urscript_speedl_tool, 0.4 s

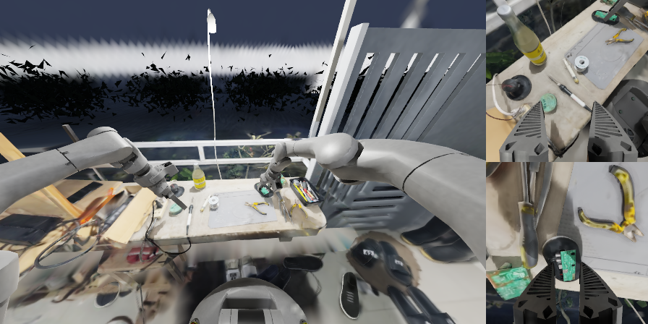R 139 637 668, -12 92 37, -95 0 -31, 62. L -326 530 468, 20 95 23, 76 0 -65, 119. Base. Camera 666, 0 54 84, 100 0 0

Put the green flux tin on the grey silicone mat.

speedl(in_tool([-0.008, -0.002, -0.004, 0.01, -0.01, 0.00]), a=5) # right
rq_move(117) # right
speedl(in_tool([0.000, 0.000, 0.000, 0.00, 0.00, 0.00]), a=5) # left
rq_move(2) # left
set_base([0.000, 0.000, 0.000])
